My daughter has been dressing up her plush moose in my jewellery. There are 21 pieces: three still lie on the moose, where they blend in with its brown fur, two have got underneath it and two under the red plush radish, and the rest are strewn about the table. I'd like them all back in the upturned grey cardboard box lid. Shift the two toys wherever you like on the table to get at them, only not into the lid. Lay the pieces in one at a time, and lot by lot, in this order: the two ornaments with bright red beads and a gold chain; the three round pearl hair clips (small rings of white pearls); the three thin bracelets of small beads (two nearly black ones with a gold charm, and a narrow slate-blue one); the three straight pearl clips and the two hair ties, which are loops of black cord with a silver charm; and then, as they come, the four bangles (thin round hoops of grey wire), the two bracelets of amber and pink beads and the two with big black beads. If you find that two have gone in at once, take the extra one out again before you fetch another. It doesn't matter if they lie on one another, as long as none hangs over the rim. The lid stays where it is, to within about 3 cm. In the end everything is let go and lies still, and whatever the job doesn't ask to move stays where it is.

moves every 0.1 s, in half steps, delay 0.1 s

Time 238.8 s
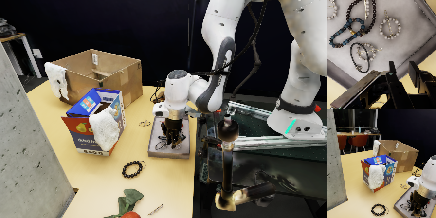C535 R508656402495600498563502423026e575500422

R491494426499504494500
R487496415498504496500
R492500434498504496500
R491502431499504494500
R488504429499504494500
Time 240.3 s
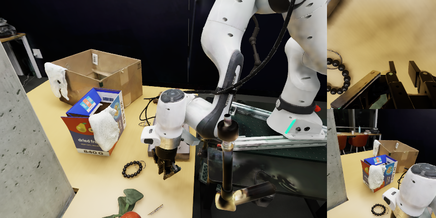C535 R498655361492600496562502422026e571506403

R488506429499502494500
R486506425499502494500
R485506426499504492500
R486516422499504492500
R485526423499504492500
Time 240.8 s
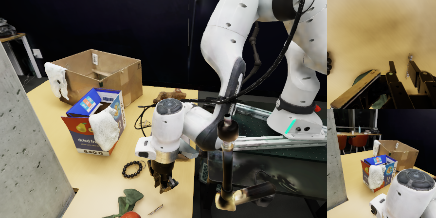C535 R495655349491600496562502422026e570510398

R490524446501502493500
R495538465501502493500
R497546485501502493500
R498538496499504494500
R497536500499504494500
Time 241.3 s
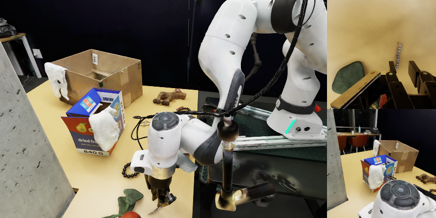C535 R494660339493600496562501422026e567517392

R497534497
R498524496
R498522496
R498522496
R497516495
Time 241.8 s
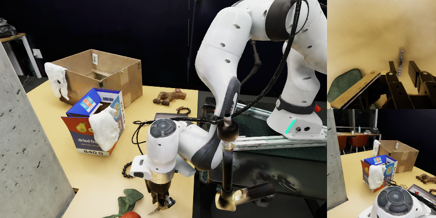C535 R494666339494600496562500421026e566521392

R497516495
R497516495
R497516497
R497516497
R497514497
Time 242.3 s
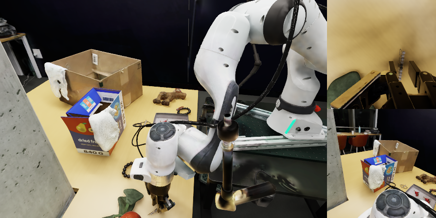C535 R493668339494600496562500421026e565523391

R497512497
R498510496
R498508496
R498506496
R498506499
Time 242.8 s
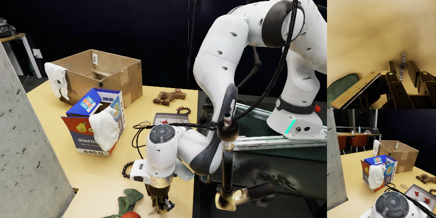C535 R493670339494600496561500421026e564525391

R498504499
hold
hold
hold
hold
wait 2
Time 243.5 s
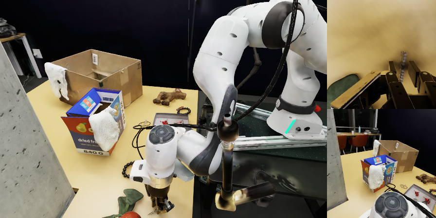C535 R493671339494600496561500420026e564525391

hold
hold
R500500500500498500474
R502500501500498500474
R500500500500498500477
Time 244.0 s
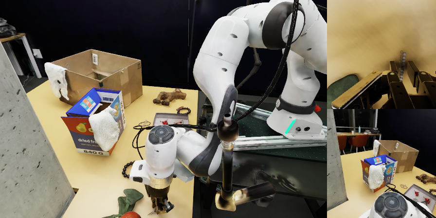C535 R493671339495600495561500420019e564526390

R500500500500498500486
R500500500500500500492
R500500500500500500492
R500500500500500500492
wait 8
R500480500
R500462500
R502424507
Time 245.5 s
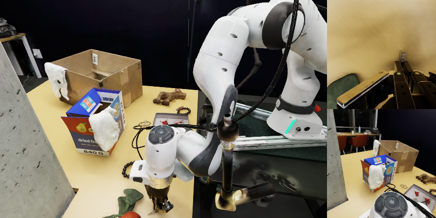C535 R493670339494600495561500421008e565525391

R509388515501496498492
R522398546504492495492
R540420578505488494492
R550448604503486493492
R551472587503490493492
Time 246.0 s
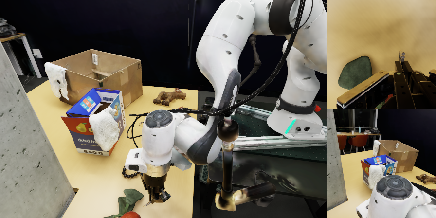C535 R490658342493600496564502423008e567517394

R551480587502490494492
R547482585501488496492
R548480590501484496492
R539478573500486497492
R538478577501486498492
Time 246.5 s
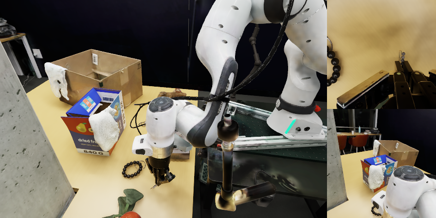C535 R495658358497600497569500427008e568511401

R540478581501486498492
R542478591503484500492
R537478571502486501492
R538478574502486501492
R540478578500484500492
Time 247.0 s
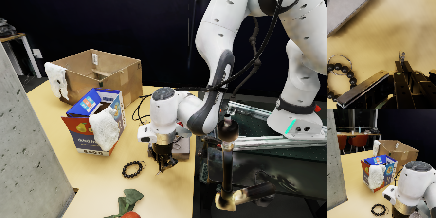C535 R497658372498600498573500431008e569508408

R542478588501482498492
R536478570501486498492
R536476573502486501492
R537476576502484501492
R542478585502482501492
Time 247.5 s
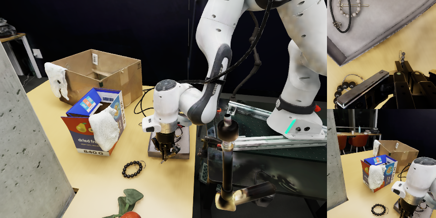C535 R501658387499600499578500437008e570505416

R537478569502486501492
R536478573502486501492
R537478576503484500492
R539478583503482500492
R534478566503486500492
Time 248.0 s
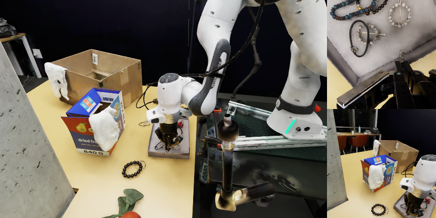C535 R504658399500600499582500443008e572503422

R532492559502490501492
R529504547499492502492
R529512541499494502492
R523508529
R517516517
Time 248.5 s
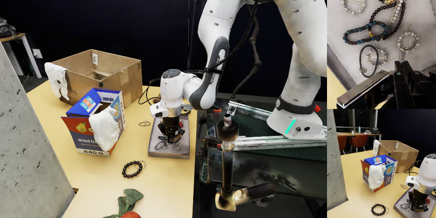C535 R508659412501600500584499446008e574502428

R512520504
R510524500
R508522499
R506520499
R501518498
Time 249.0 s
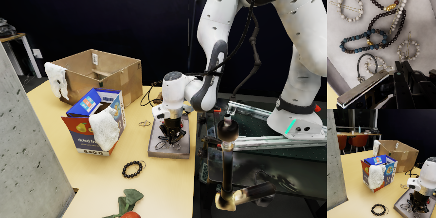C535 R510663413501600499585498447008e572504429

R498516499
R498516499
R497514497
R497510497503498503514
R497506497503498503513
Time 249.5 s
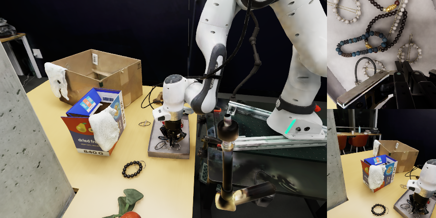C535 R510666413501600499585498447008e571506429

R497502497503498503513
hold
hold
hold
hold
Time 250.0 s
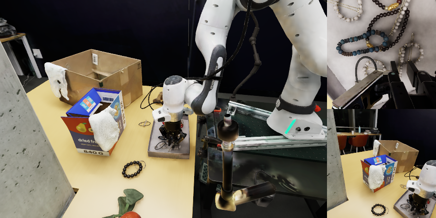C535 R509666413501600500586499448021e570507429

hold
hold
hold
hold
hold
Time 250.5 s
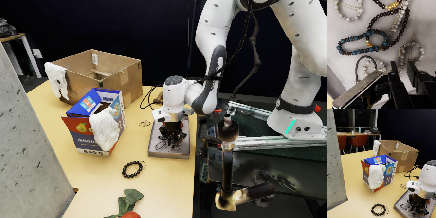C535 R509666413500600500585500448021e571507429

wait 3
R497480507
R490462515500498500500
R470434540500490500500
R454408563498482499500
R445412581500478497500
R444426588498478496500
R446446583498478496500
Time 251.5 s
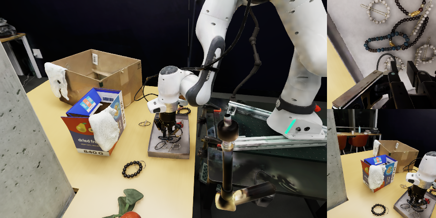C535 R502657422498600501589502454021e574504433

R466466552497482495500
R462480547495482493500
R458490549495482493500
R448494558495480493500
R455500546494486495500
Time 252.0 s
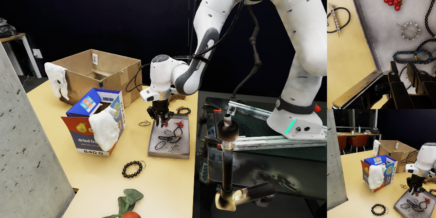C535 R494651433498600503593503463021e576503439

R451502551492484494500
R447504553492484494500
R440502562492482494500
R450502547491486495500
R451502545491486495500
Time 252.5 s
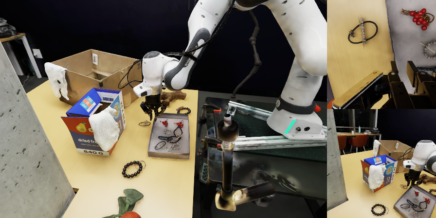C535 R485651447498600504596503473021e574509444

R455504540491486495500
R456502539491488495500
R458500536491490495500
R466500529490492497500
R474500520488494496500
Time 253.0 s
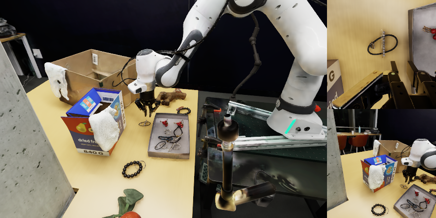C535 R477651456498600505598502480021e572515448

R479500514488494496500
R484498510488496496500
R485498509490498497500
R485498509490498497500
R485496509490498497500
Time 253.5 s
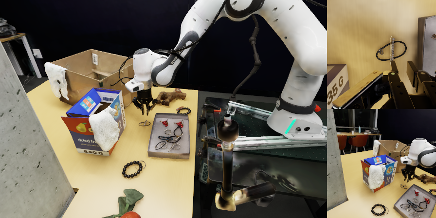C535 R474652459498600504598502481021e571518450

R487496510491498495500
R491496505491498495500
R494496501490498497500
R498498496490498497500
R499498494490498497500
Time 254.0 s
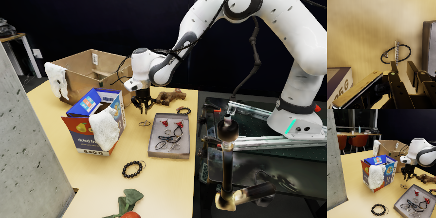C535 R472652462498600505598502482021e570520450

R499496494490498497500
R499496494490500497500
R500496497493500497500
R500496500494500498500
hold
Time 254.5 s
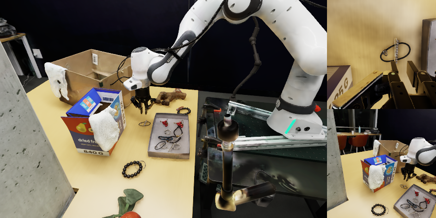C535 R472651461500600501598501482021e570520451

hold
hold
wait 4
R500520500500496500500
R497540500500492500500
R499560502500490500500
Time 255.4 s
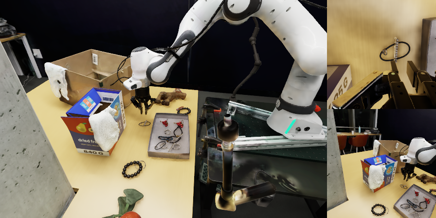C535 R472652461500600499598500483021e570522452

R495570503502490501500
R492558507503492503500
R488552508505494504500
R486544511506496505500
R486532511508496506500
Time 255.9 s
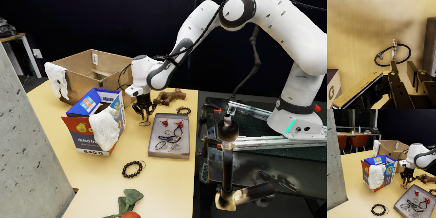C535 R473662460502600496599497486021e568528453

R486530511509496505500
R486526511509496505500
R486520511509496505500
R487520510509496505500
R488520511509496505500
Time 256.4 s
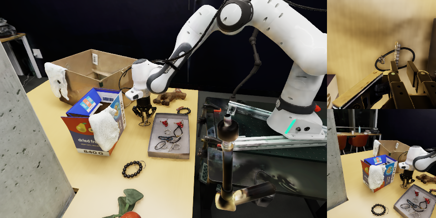C535 R473666460502600496599497486021e567531453

R490520512509498505500
R491518511508498506500
R491516511508498506500
R492514509509498505500
R492512509507496503500
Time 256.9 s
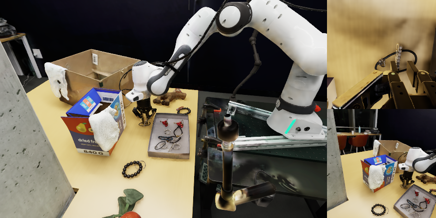C535 R473669460502600496599497486021e567533453

R492510509507496503500
R492508509509496505500
R492506509509496505500
R492506509509498505500
R492506509507498503500
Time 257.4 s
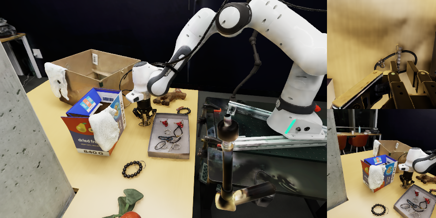C535 R473670460502600497599498487021e566533453

R495506506507498503500
R496504505
hold
hold
hold
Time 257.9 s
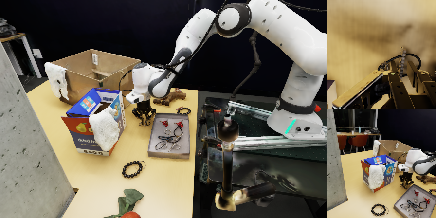C535 R472670461500600500599500488021e566534452

hold
hold
hold
R501498498498500499479
R501498498498500499479
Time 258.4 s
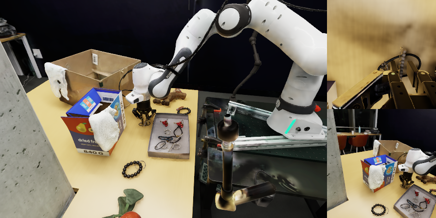C535 R472670461500600501599500488020e566534452

R501498498498500499482
R503498500498500499491
R503498500498500499492
R503498500498500499492
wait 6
R501498496
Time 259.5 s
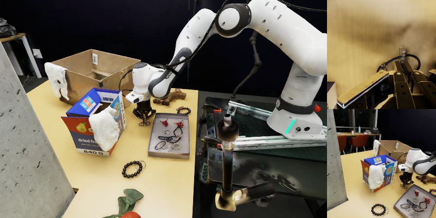C535 R472670461500600500599500487008e566534452

hold
hold
R500486500
R500472500
R499446502
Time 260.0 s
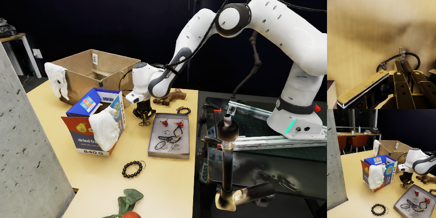C535 R472670461501600500599499487008e566533452

R502424501
R506414499
R513416497
R517440495
R519466495
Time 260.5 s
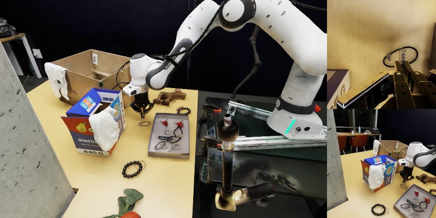C535 R470658462500600500599500487008e568527452

R521486494
R518498494
R515500494
R510498498
R503494500
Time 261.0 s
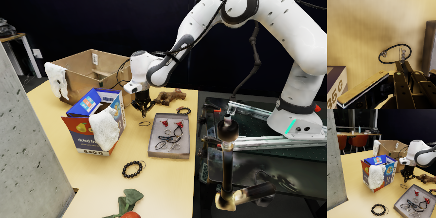C535 R472656461501600500599499487008e569524452

R499494502
R497496500
R496500502
R496502502
R496504502
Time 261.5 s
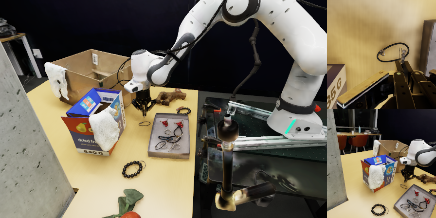C535 R473655461501600500599499488008e570523452

R497504503
R497504500
hold
hold
hold
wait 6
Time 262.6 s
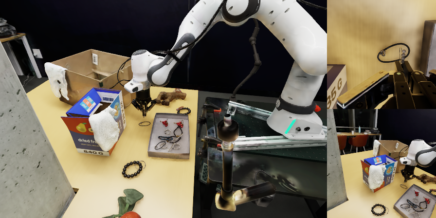C535 R473655461501600500599499488008e570523452

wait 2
R511498493
R525496484
R547496471500514500492
R569492463500528500492
R582484459501542498492
R591478458503548500492
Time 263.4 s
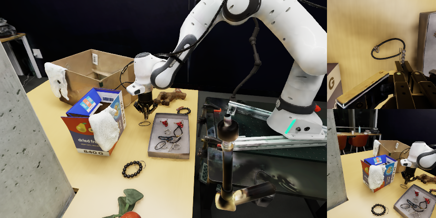C535 R476658457500600498598500481008e570521451

R594474457504552498492
R596474454504552498492
R596480454503552497492
R592488456503552497492
R572488468501538498492
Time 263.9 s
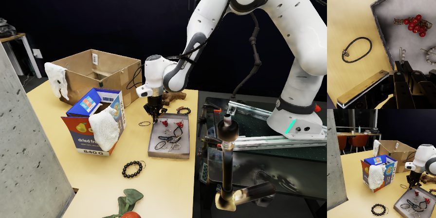C535 R489658449500600499588500453008e573512447

R559502475503536500492
R546512481503532500492
R539518483503532500492
R529520483501522498492
R520518485501514498492
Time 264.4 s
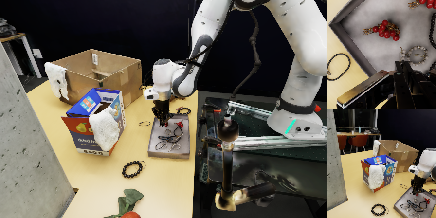C535 R498661446499600500576500435008e573509444

R513518487501508498492
R509516489
R506518489
R503520490
R503518490
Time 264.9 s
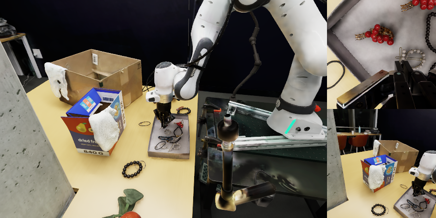C535 R500664445500600500574500433008e572510442

R500516490
R499516492
R496512492500502500515
R496508492500500500515
R495506493500500500514
